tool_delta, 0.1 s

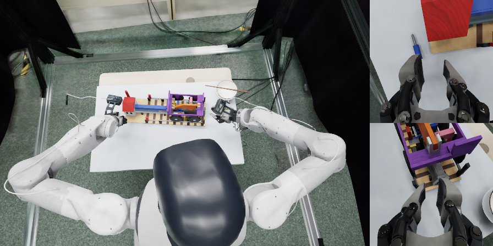R 140 1111 451, -79 51 35, 39 -2 92, 18. L -322 1141 435, 9 86 50, 98 0 -18, 32. Camera 1235, 0 94 34, 100 0 0

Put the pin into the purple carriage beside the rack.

R500500500500500500500 L490482510506493484501
